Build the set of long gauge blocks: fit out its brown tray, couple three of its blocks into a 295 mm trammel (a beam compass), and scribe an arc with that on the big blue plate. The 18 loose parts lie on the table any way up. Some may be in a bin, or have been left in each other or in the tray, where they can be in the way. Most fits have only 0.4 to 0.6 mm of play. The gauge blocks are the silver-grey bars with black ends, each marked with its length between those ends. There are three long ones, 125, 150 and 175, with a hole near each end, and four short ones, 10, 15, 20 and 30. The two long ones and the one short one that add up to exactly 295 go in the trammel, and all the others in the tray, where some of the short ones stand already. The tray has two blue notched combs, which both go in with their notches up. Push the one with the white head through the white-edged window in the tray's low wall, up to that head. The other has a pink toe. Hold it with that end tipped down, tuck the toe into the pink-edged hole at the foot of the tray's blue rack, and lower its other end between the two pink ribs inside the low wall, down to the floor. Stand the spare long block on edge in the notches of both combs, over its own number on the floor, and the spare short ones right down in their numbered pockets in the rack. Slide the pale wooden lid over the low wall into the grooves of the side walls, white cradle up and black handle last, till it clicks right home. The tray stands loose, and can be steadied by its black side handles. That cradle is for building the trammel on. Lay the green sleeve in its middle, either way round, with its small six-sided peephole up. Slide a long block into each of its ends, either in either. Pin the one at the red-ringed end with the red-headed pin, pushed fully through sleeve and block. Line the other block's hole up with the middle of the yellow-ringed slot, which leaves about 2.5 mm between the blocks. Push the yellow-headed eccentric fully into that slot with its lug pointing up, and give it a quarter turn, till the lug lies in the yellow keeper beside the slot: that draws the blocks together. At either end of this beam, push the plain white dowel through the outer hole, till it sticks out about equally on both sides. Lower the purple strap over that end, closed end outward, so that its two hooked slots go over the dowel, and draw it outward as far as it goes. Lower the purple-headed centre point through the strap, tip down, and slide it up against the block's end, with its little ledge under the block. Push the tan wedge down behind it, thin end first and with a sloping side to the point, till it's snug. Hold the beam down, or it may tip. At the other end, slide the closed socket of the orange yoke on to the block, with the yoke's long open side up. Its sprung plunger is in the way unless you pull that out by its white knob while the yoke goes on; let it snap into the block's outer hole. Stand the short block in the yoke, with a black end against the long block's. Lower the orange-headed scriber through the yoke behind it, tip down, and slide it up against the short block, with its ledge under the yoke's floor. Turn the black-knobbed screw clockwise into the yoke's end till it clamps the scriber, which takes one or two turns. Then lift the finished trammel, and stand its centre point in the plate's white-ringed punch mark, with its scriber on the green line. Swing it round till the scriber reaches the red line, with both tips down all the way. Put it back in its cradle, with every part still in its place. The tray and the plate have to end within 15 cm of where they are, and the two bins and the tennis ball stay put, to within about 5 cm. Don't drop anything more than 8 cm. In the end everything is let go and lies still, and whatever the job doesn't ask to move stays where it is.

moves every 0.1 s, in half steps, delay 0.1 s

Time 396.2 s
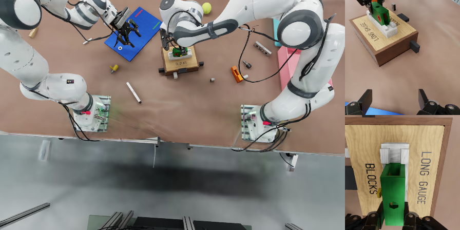C577 R524731397527596501482504598028e608617351 L454729410561574470456499410073e387598347

R500506500504500504514
R500506500504500504514
R504504496504500502508
R507498490
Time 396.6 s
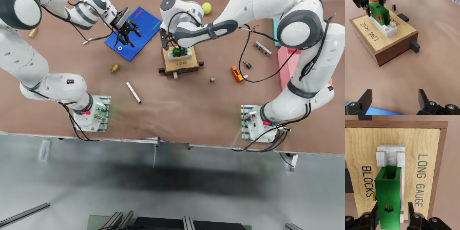C577 R523733398524597503481502598042e607617351 L454729410561574470456499410073e387598347

R507492490
R508488494
R508486496
R508486498
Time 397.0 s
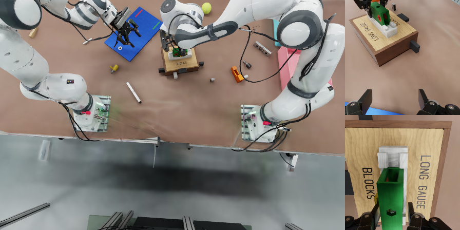C577 R523733397525597503482501598042e607617350 L454729410561574470456499410073e387598347

R508490498
R506494498
R506498498
R504502498
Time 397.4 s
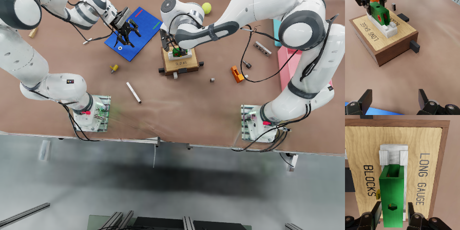C577 R524732397525597505481500598042e608616349 L454729410561574470456499410073e387598347

hold
hold
hold
hold
